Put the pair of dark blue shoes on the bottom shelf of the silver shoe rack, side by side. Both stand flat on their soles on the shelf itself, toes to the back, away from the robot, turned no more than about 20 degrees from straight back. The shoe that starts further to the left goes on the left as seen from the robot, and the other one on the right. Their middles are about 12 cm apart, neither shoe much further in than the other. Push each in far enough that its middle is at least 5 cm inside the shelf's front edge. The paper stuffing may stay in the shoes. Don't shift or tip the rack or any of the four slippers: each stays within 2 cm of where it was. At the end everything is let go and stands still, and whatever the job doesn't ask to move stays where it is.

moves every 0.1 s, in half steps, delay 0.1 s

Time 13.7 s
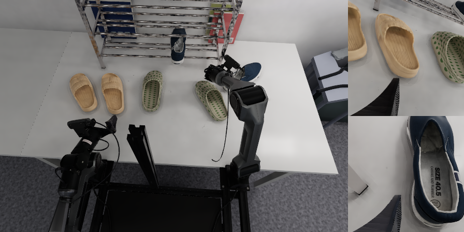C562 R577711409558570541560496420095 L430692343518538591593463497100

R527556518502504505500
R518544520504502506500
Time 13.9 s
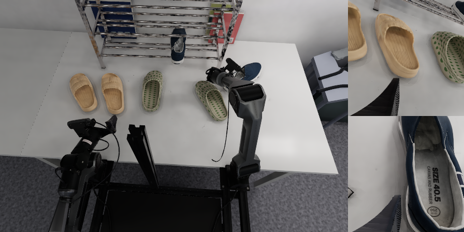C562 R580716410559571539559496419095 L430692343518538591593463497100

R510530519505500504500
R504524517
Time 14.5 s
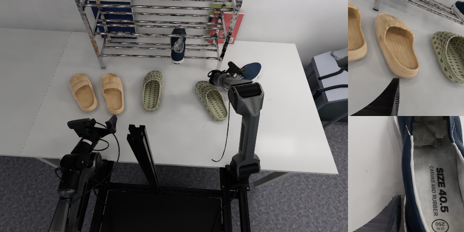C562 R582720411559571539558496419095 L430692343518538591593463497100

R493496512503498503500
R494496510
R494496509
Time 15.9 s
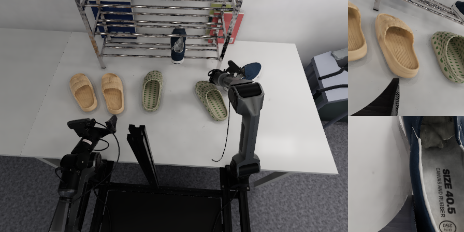C562 R581720412557571540559499419068 L430692343518538591593463497100

R497478490500496500490
R494456483500490500490
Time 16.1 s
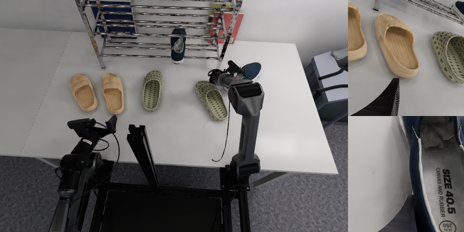C562 R581719411556572540560498420068 L430692343518538591593463497100

R487424469500484500490
R480394464503478499490
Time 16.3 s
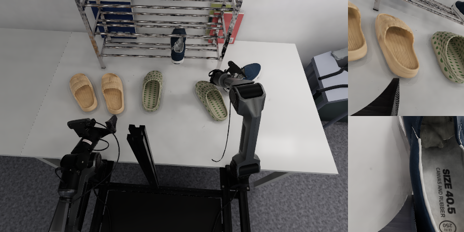C562 R581717409555573540561497421068 L430692343518538591593463497100

R480388468505478498490
R476400473507478499490
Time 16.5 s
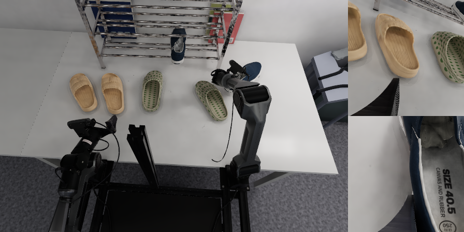C562 R580709405552573544566498425068 L430692343518538591593463497100

R483434484505486498490
R490460494505492498490
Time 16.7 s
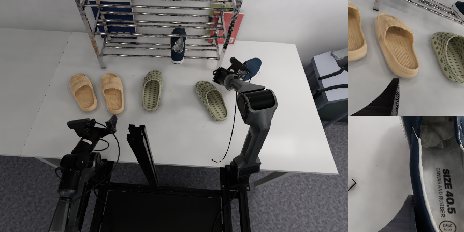C562 R578704403550573546569499428068 L430692343518538591593463497100

R495474502505496498490
R497478503505496498490
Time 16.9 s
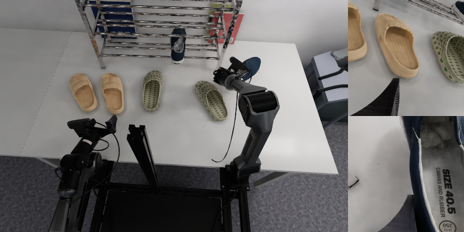C562 R578703403550573546569498428068 L430692343518538591593463497100

R498476506505496498490
R497476507505496498490
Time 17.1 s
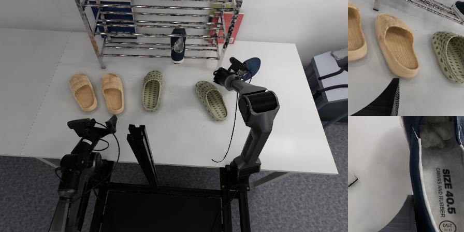C562 R578703403550573547570498428068 L430692343518538591593463497100

R497478507505498498490
R498484506
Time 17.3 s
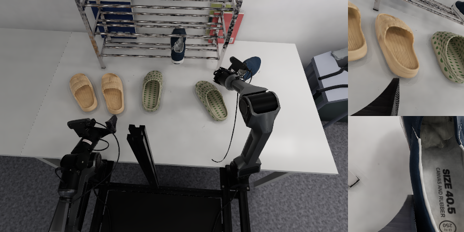C562 R577702403549573547570499429068 L430692343518538591593463497100

R500488506
R500492504
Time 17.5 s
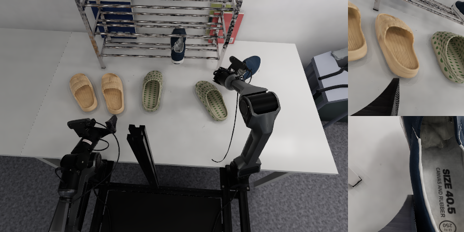C562 R577701403549572548570499429068 L430692343518538591593463497100

R503494503
R503498499
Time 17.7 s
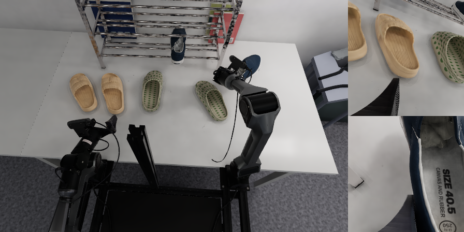C562 R577701404549572549571500429068 L430692343518538591593463497100

hold
hold
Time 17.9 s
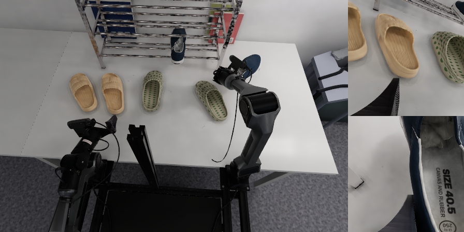C562 R577701404550572549570499429068 L430692343518538591593463497100

hold
hold
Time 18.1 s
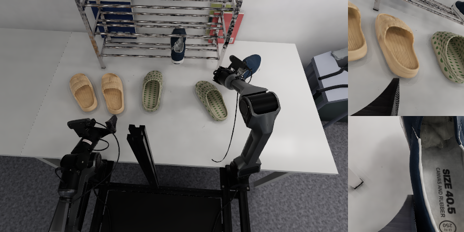C562 R577700403550572549570499429068 L430692343518538591593463497100

hold
R485478479500490500490
R469456459500482500490
R441446433498470499490
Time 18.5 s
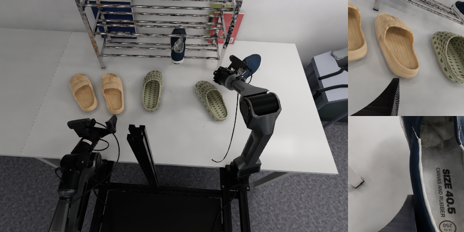C562 R574695400547571552574500433068 L430692343518538591593463497100

R417450417496462500490
R397470408493458501490
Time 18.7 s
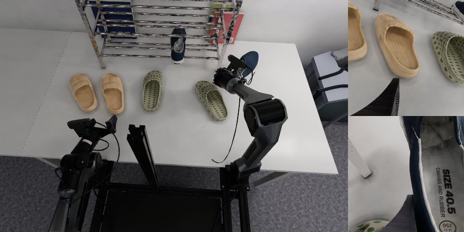C562 R569691395543570556579500439068 L430692343518538591593463497100

R389484407490456503490
R380496428490452503490
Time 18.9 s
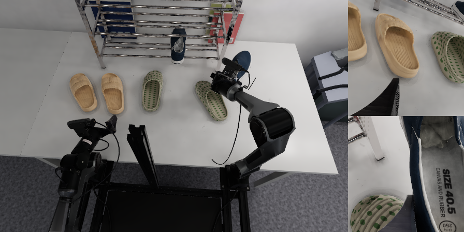C562 R558687386533572561588500452068 L430692343518538591593463497100

R374502444490446503490
R393508513493450501490
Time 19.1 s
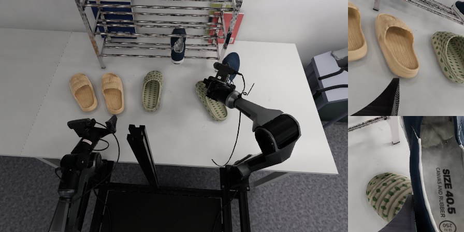C562 R551687383527573563592499462068 L430692343518538591593463497100

R413510570496454500490
R440514620499464502490
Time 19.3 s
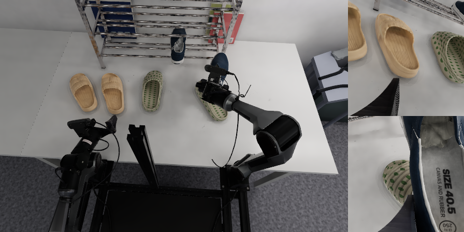C562 R544687386520573565596498473068 L430692343518538591593463497100

R458518641501470503490
R475526647501478503490
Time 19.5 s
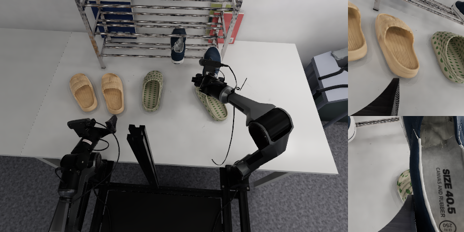C562 R540688397515573566598497481068 L430692343518538591593463497100

R481532648500480504490
R485534643500482504490
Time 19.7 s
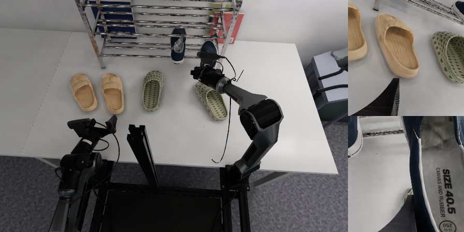C562 R540690409513574566599496485068 L430692343518538591593463497100

R487532639502482505490
R486526626504482506490
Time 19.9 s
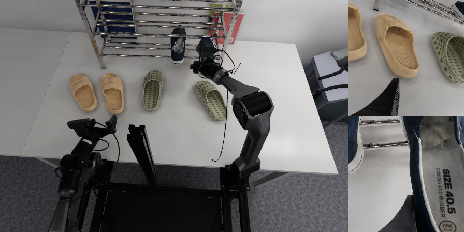C562 R540694422510575566599495490068 L430692343518538591593463497100

R487520618508484507490
R486514598510486508490
